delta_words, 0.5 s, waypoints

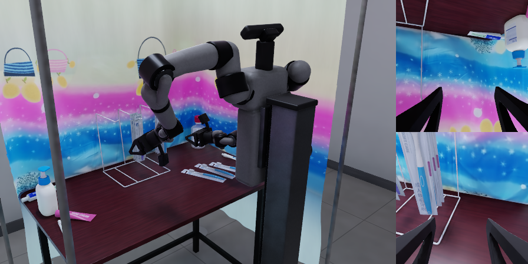R -33 630 1664, -81 17 56, 57 -1 82, 55. L -243 569 1361, -75 57 35, -42 0 -91, 55. Camera 811, 0 34 94, 100 0 0

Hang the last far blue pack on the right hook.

done
